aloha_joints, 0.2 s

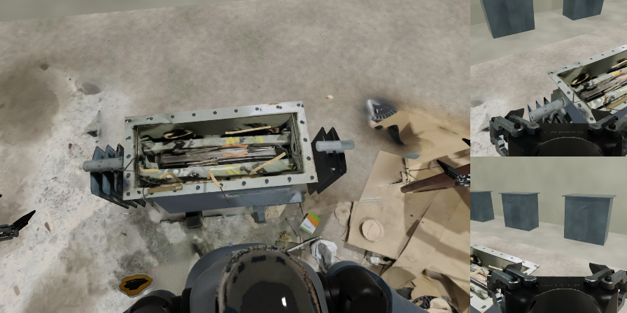R joints -115 38 118 89 53 -28 -79, 307 -568 929, 84 48 -26, 50 -87 -1, 103. L joints 144 -33 -137 -91 -49 34 80, 300 569 909, 70 -39 -60, -49 -87 0, 103. Camera 85 34 1658, 34 -4 -94, -12 -99 0
[2.515, -0.581, -2.398, -1.595, -0.856, 0.590, 1.392, 1.00, -2.015, 0.658, 2.065, 1.556, 0.922, -0.490, -1.379, 1.00]

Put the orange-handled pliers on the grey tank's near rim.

[2.515, -0.581, -2.398, -1.595, -0.856, 0.590, 1.392, 1.00, -2.011, 0.564, 2.022, 1.554, 0.946, -0.494, -1.348, 1.00]
